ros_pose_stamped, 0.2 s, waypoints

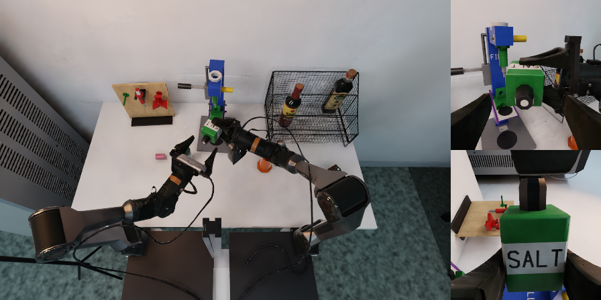R 326 17 287, 48 88 2, -2 -1 100, 50. L 253 58 288, 86 -50 -1, -50 -86 0, 79. Camera -110 0 965, 46 -2 -89, 0 -100 2
right_pose: {position: {x: 0.3261, y: 0.0173, z: 0.2875}, orientation: {x: 0.168, y: 0.681, z: 0.689, w: 0.182}}
right_gripper: {position: 0.0502}
left_pose: {position: {x: 0.2529, y: 0.0576, z: 0.2881}, orientation: {x: 0.686, y: -0.186, z: 0.680, w: 0.183}}
left_gripper: {position: 0.0786}

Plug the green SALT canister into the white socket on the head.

right_pose: {position: {x: 0.3460, y: 0.0313, z: 0.3190}, orientation: {x: 0.107, y: 0.712, z: 0.634, w: 0.282}}
right_gripper: {position: 0.0364}
left_pose: {position: {x: 0.2418, y: 0.0677, z: 0.2856}, orientation: {x: 0.683, y: -0.185, z: 0.683, w: 0.179}}
left_gripper: {position: 0.0788}
